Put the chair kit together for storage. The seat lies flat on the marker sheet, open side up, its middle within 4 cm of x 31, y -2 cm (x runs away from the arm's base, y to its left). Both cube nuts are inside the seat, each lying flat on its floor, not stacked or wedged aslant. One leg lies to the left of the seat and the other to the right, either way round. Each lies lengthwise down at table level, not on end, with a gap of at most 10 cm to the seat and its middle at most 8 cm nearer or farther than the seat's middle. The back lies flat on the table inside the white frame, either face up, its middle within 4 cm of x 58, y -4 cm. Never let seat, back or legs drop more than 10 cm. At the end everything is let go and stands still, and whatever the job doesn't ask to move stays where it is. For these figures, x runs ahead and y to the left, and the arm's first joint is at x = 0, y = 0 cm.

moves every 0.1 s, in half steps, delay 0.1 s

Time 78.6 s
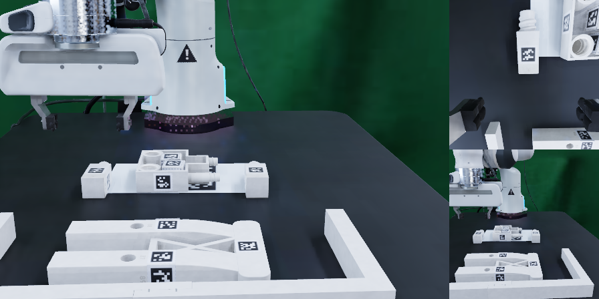C517 R456544417500600500600500501079e475403482

hold
hold
R500502497
R498502496
R498502496
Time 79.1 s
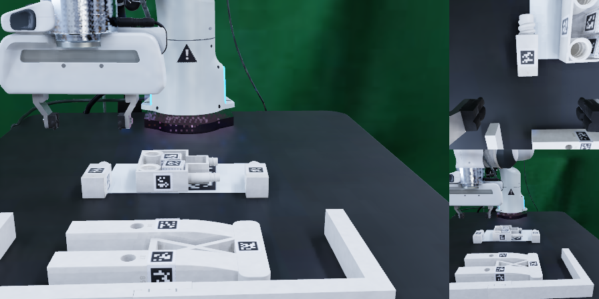C517 R456544418500600501600500501079e475402483

R498502496
R498502496
R498502496
R498502496
R498502496
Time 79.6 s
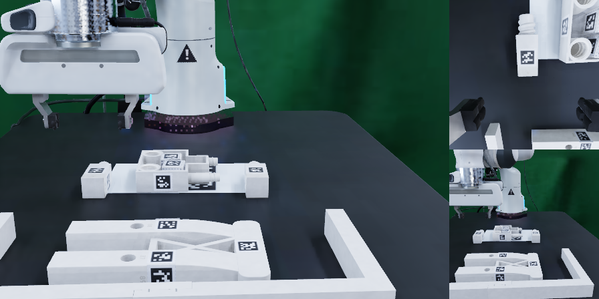C517 R456544418500600501600500501079e475402483

R498502496
R498502496
R498502496
R498502496
R498502496
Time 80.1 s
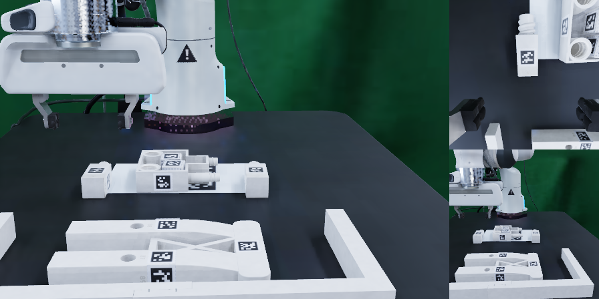C517 R456544418500600501600500501079e475402483

R498502496
done
